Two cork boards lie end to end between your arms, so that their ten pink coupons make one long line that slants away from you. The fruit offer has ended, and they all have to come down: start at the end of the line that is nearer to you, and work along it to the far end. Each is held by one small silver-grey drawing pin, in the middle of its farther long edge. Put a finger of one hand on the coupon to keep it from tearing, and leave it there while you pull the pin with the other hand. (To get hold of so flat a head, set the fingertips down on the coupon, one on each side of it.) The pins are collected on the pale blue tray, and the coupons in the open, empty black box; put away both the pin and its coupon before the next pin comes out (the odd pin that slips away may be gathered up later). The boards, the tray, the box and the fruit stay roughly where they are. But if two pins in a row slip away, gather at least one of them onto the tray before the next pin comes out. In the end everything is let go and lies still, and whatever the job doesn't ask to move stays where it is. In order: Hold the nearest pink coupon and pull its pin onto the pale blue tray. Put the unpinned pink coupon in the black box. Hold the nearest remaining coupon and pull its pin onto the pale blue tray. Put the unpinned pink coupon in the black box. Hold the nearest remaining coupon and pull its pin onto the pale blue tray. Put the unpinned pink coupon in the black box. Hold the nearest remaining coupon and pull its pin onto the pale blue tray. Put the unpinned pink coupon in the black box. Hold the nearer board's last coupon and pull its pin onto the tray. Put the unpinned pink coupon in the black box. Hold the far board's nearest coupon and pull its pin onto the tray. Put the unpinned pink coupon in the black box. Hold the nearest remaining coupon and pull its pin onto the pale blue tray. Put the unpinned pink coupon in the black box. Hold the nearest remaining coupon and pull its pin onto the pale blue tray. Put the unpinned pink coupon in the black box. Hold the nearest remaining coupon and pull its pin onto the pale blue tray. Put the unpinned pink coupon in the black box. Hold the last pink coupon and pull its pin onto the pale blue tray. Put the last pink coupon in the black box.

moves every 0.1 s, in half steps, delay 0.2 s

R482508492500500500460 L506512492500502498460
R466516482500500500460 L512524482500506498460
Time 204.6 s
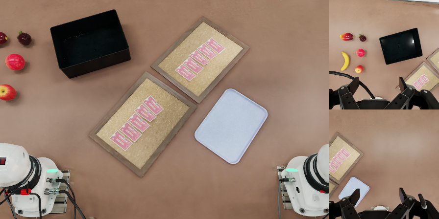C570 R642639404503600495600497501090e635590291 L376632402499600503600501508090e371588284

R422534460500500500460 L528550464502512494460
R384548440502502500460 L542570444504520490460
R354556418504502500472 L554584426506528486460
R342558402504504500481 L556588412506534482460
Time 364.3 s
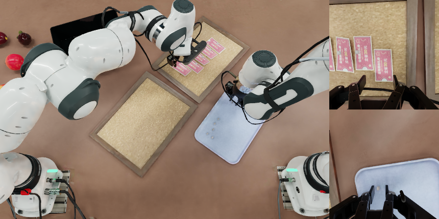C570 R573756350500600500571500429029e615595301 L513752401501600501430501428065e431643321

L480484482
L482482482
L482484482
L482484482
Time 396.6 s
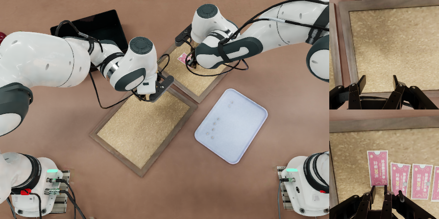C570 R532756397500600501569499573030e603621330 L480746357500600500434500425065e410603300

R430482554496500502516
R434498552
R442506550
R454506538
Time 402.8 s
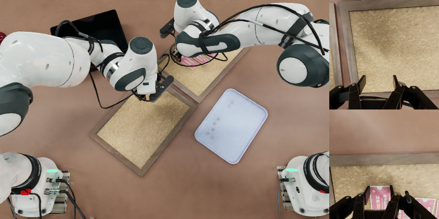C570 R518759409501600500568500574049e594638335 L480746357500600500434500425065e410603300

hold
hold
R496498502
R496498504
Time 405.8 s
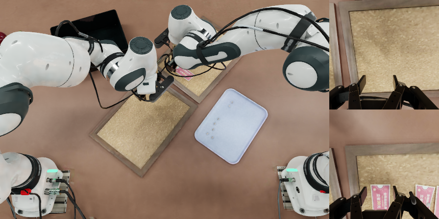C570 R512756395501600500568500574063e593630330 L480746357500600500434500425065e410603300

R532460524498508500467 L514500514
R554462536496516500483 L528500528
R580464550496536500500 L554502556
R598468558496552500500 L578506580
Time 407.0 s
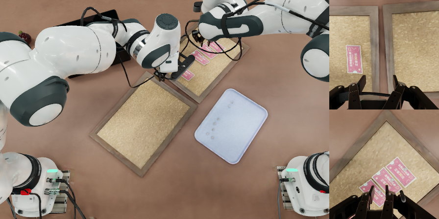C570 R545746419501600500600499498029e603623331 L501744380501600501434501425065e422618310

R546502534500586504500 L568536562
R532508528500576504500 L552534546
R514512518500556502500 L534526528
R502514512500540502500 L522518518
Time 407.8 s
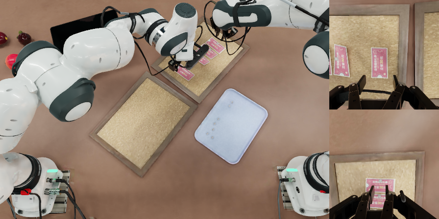C570 R561746427501600499573499432029e606622332 L514748392500600501433501426065e430637318

R482512506 L506512506
R484512508 L506510506
R486510508 L504508504
R488508510
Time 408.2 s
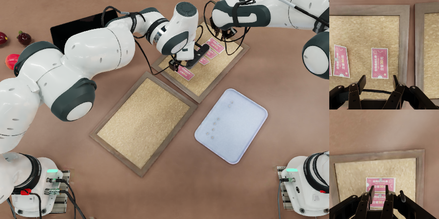C570 R561747427500600499572499431029e605623332 L515749393500600499433500426065e430638318

R492504510
R496500508 L498494498
R500498506 L498494498
L496496498
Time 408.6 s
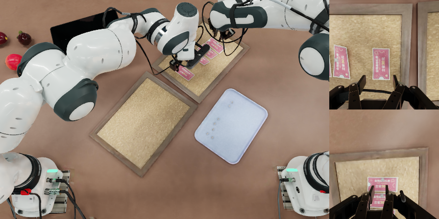C570 R559748428500600500572500431029e604624333 L516750393500600499433500426065e431640319

L496496496
R502498496 L496496496
R502500494 L496496496
R502500494 L496496496
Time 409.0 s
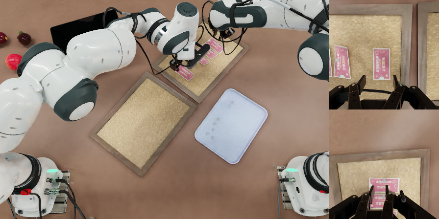C570 R559748429500600500572500431029e604624333 L516750393500600499433500426065e431640319

R502500494 L496496496
R502500494 L496498496
R502500496 L496498496
L496500496
L496500496
L496502496
L496500498
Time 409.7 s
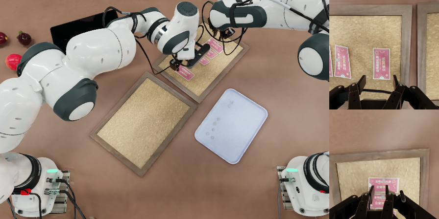C570 R559748428500600499572500431029e604624333 L516750393500600499433500426065e431640319

L498500498
hold
hold
hold
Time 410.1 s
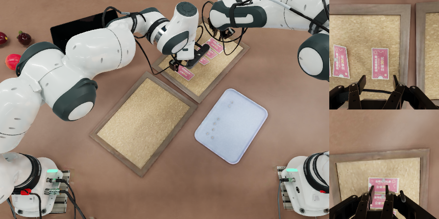C570 R559748428500600499572500431029e604624333 L515750393500600499433499426065e430639319

L504502502
L504502502
L506508500
L508516498
L512524492
L516530490
L518540490
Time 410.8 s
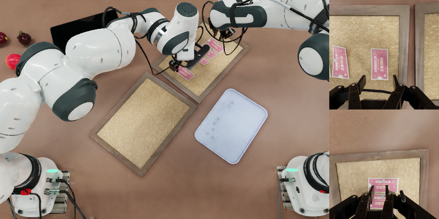C570 R559748428500600499572500431029e604624333 L515750392500600499433499426065e431639319

L518548494
L514548500
L512544504
L510532508
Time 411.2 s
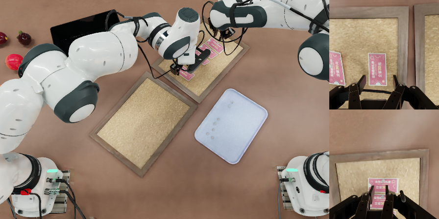C570 R559748428500600499572499431029e604624333 L516754389499600499432499427065e432640318

L510524510
L512516510
L512514510
L512514510
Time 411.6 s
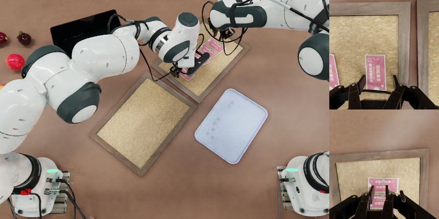C570 R559748428500600499572499431029e604624333 L516758389499600499432498427065e432642318

L512514510
L512516510
L512516510
L512514510
L512510510
L512508510
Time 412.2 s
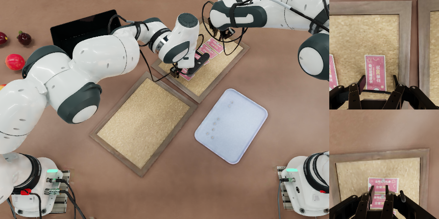C570 R559748428500600499572500431029e604624333 L516759389499600499432499427065e432643318

L510508510
L508506508
L504504506
L500500502500500500460
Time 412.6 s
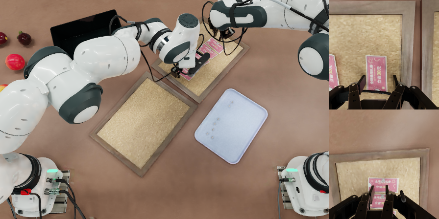C570 R559748428500600499572500431029e604624333 L517759390500600499433499426065e433644319

L496498500500500502460
L494500500500500502460
L490506498500500502460
L490506498500500502460
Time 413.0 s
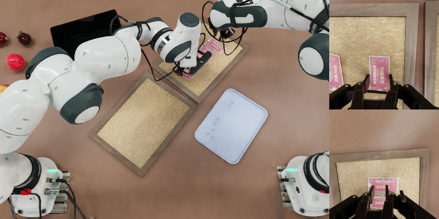C570 R559748428500600499572500431029e604624333 L519759391501600500433500426047e433645319

L490506498500500502460
L490506496
L490506496
L490506496
L490506496
L490506496
L490506496
L490506496
L490506496
L490506496
L492496498
L494488498
L494476498
L494464498
L490442500
L484422500
R488498488 L448390510
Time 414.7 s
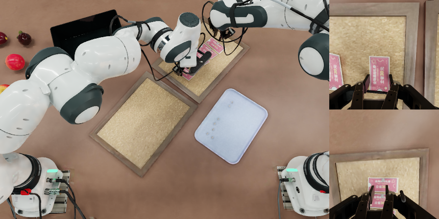C570 R559748428500600499572500431029e604624333 L518758391500600500433500425047e433643319

R478496476 L412368516
R458490452 L370366524
R442486432 L342374524496504500490
R432486418 L328388522496506500490
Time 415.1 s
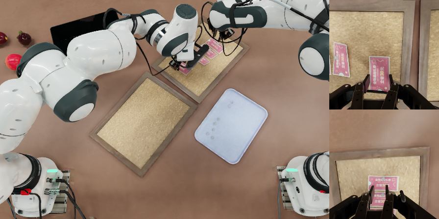C570 R557748426499600499573500432029e603623332 L510747396500600501435501424047e428635318

R430486412 L328402520496506498490
R442496422 L332418520498506496490
R456504436 L336430520500506496490
R476512460504504496500 L336446522500506496490e402416484
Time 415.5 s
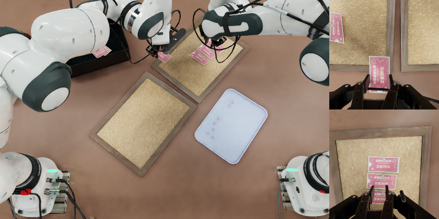C570 R547747415499600498574500433029e601620328 L487736403498600499435498424047e418621318

R488516478504504496500 L338458524500508496490e406428486
R498512492504504496500 L338466528502508496490
R504506500502504496500 L338468532504508496490
R504502504502504496500 L340468532504508496490
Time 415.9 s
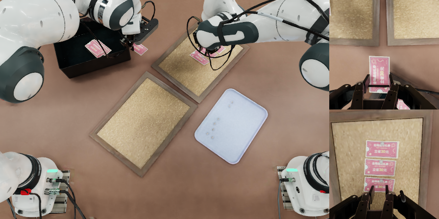C570 R541748408499600499574500433029e599618325 L461732409499600498436497423047e406611318

R504500506502504496500 L342468532504510498490
R504500506502504496500 L342474534504508498490
R504500506502504496500 L346480536504508498490
R504500506 L366520534506508496490
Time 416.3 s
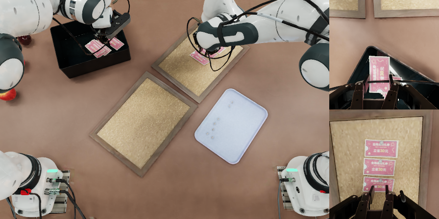C570 R541749408499600499574500432029e599618325 L431732416499600497436497424047e396607320

R504500506 L386556530504508496490
R502500506 L430582518504508496490
R502500504 L466600514504506496490
L496582514504506496490e496536542
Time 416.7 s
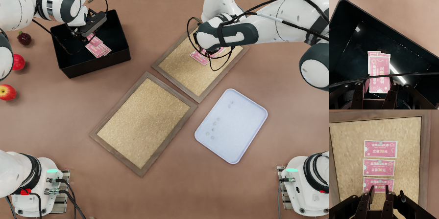C570 R542749408499600499573500431029e599618325 L411737421498600498435497424047e390607322

L512558514504506496490e496530532
L518522514502506494490
L516496518504506496490
L514482520504506496490
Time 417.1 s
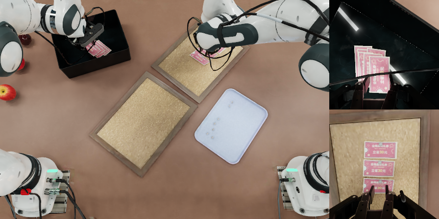C570 R542748408500600500573500431029e599618325 L406754420498600498435497424047e390613329

L516478522504508496490
L516480520504508496514
L516482520504508496512
L516482520504506496512
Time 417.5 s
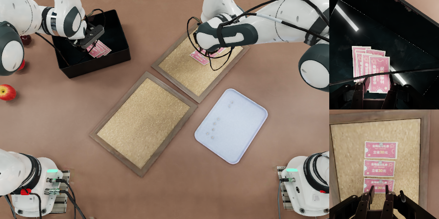C570 R542748408500600500573500431029e598618324 L406755420499600498435497424047e390614330

L514482520504506496505
L514482520504506496500
L514482520504506496500
L516482520504508496500
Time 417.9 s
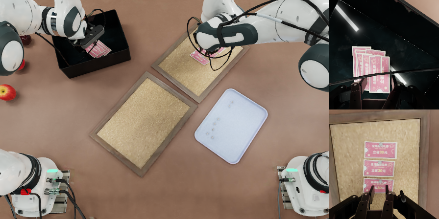C570 R542748408500600499573499431029e598618325 L406755420499600498435497424059e390614330

L514482518504506498500
L508486512
L502490506
L498496500
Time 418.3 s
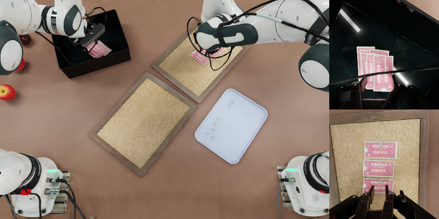C570 R542748408500600499573499431029e598618325 L408753422500600499434500425059e390614330

L496498496
L496498496
L498498496
L498498496
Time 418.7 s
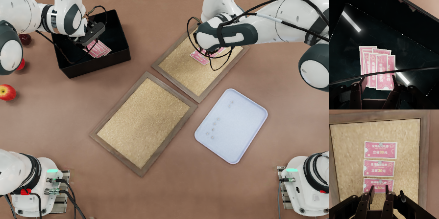C570 R542748408500600499573499431029e598618325 L408753423500600500433500425059e390614330

L498498496
L498498496
L498498496
L498498496
L500498496
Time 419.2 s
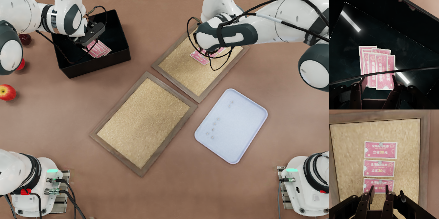C570 R542749408500600499573499431029e598618325 L408753423500600500433500426059e389614330

L502478496
L504458496
L512408494
L520366492
L554346488498498500460
L586342484500498500460
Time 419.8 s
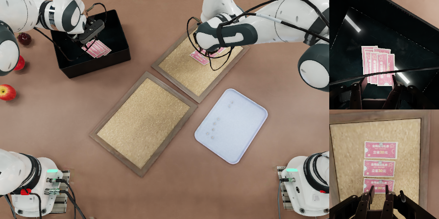C570 R542749408500600499573499431029e598618325 L409746423500600500433500426059e389611327

L630386480500498500460
L662434480500498502460
L680480482498496500477
L688508488498494498485
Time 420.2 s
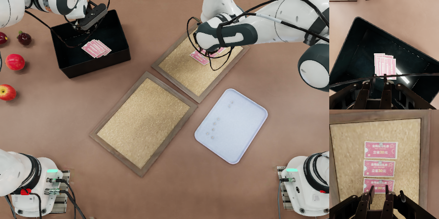C570 R542749408500600499573499431029e598618325 L421723420501600500433501426019e388603318

L688520494494484488500
L688524500492476480500e554554546
L692528500488464468500
L694530500486456460500
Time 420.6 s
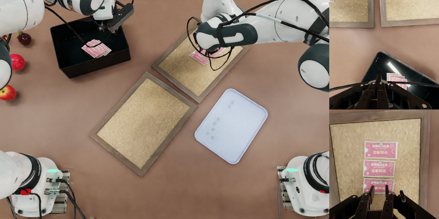C570 R542749408500600499573499431029e598618325 L448720415503600500436502424000e395605317

L696542502484448452500
L694552502484444448500
L692566502484440444500
L690576502482438444500
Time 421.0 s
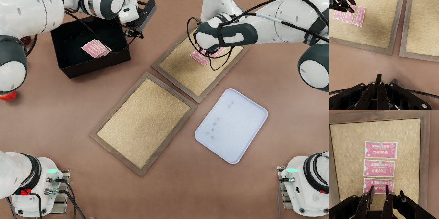C570 R542749408500600499573499431029e598618325 L475722412522597497454507412000e400611321

L684586504482438444500
L678590506482440446500
L662590514482444450500
L646590522484448454500
